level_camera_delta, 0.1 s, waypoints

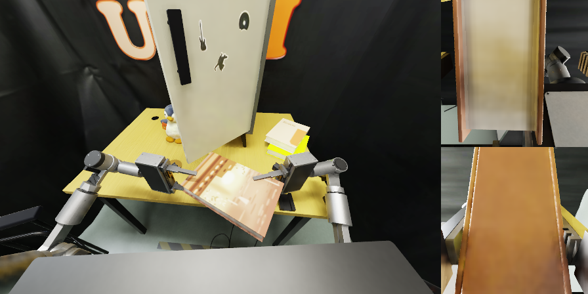R 110 399 265, -98 2 -21, 2 100 1, 41. L -88 398 266, 97 1 -23, 1 -100 -1, 92. Base. Head -2 42. Camera 577, -1 67 74, 100 1 0

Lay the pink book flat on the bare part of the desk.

R497500498500500500459 L502501499500500500500 B500500500 E500499
